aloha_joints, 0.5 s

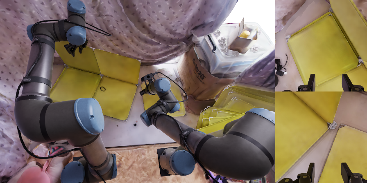R joints -59 -92 -136 -20 88 7, 475 -149 208, 36 16 -92, 40 -92 0, 46. L joints -85 -114 -68 -88 109 -36, 669 284 412, 1 33 -94, 66 -72 -24, 46. Camera 64 -7 1098, 41 -8 -91, -9 -99 5
[-1.481, -1.981, -1.186, -1.531, 1.897, -0.626, 0.52, -1.023, -1.600, -2.379, -0.356, 1.531, 0.129, 0.53]

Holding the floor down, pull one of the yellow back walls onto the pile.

[-1.373, -2.294, -0.703, -1.674, 1.712, -0.913, 0.53, -1.023, -1.600, -2.379, -0.356, 1.531, 0.129, 0.53]
